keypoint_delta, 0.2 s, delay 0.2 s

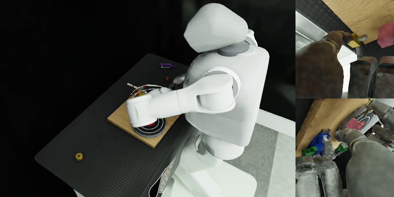R 175 988 1002, -35 78 -51, 77 -8 -64, 19, tips -41 -83 194, -38 -108 193, -21 -77 97, -3 -80 91, 17 -87 79. L 181 1011 889, 4 100 4, 49 -5 87, 15, tips -41 88 192, -40 111 192, -20 80 101, 0 82 92, 19 85 84. Camera 1086, 1 71 70, 100 -1 0

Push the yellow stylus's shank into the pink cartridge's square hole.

R500500500497500503503499497t500500500 L504507513483502491495500519t500500500r500500500
